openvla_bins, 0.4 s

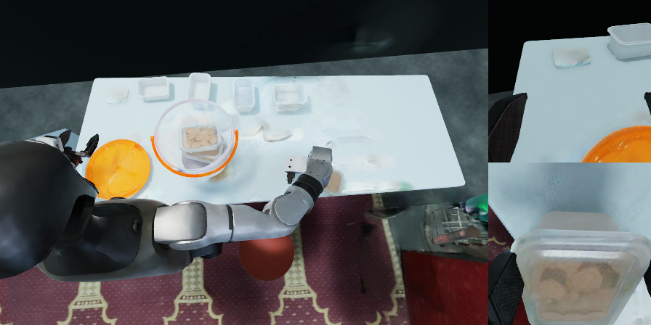R 213 45 743, 17 30 94, 23 -94 25, 71. L -477 -83 701, 16 -83 53, 99 15 -7, 82. Camera 764, 0 -27 -96

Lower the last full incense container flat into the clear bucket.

103 82 93 136 106 64 95 128 128 128 128 128 128 255
